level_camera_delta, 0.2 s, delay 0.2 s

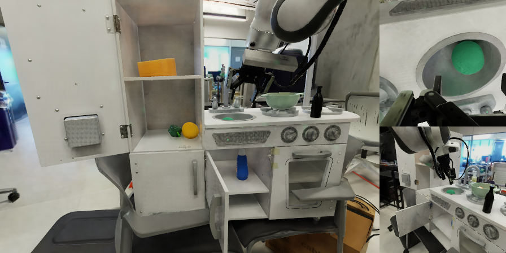R 178 73 637, -15 90 40, -99 -16 0, 70. Camera 411, -1 25 97, 100 3 0

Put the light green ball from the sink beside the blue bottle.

R488511540486493509499
